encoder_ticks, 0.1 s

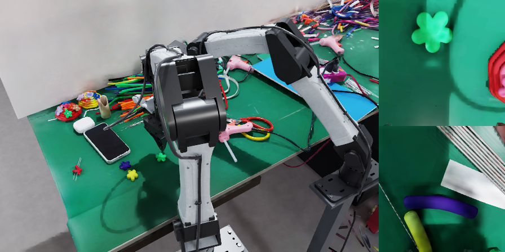R joints 29 137 115 -58 -3 -19, 434 20 14, 11 12 -99, 75 -66 0, 25. L joints -14 96 72 -67 0 -28, 282 161 87, -2 0 -100, 25 -97 -1, 51. Camera -327 428 756, 64 -35 -68, -48 -88 -1
2377,3610,3351,1385,2013,1830,25,1891,3145,2864,1287,2050,1726,51

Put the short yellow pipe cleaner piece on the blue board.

2380,3614,3330,1384,2016,1828,25,1907,3174,2900,1285,2053,1671,51
